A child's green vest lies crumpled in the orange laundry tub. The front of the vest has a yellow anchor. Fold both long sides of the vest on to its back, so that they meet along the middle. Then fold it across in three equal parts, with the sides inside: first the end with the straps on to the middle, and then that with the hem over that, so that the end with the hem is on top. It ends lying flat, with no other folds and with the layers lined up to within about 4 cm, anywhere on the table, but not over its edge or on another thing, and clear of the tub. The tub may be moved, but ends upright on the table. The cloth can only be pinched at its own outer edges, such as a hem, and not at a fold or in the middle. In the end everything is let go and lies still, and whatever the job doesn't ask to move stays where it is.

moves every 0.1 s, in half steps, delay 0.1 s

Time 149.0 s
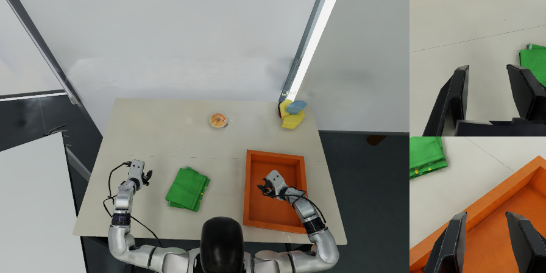C557 R560739353446561558573500568036e596710280 L441742367526556579596498471036e433718287

hold
hold
hold
hold
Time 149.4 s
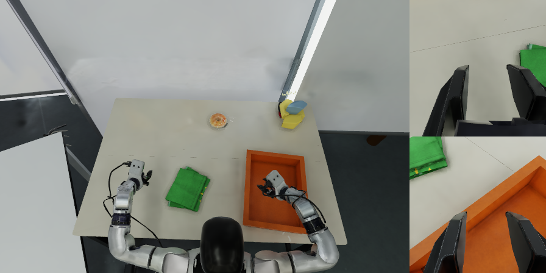C557 R560739353446561558573500568036e596710280 L441742367525556579596498471036e433718287

done
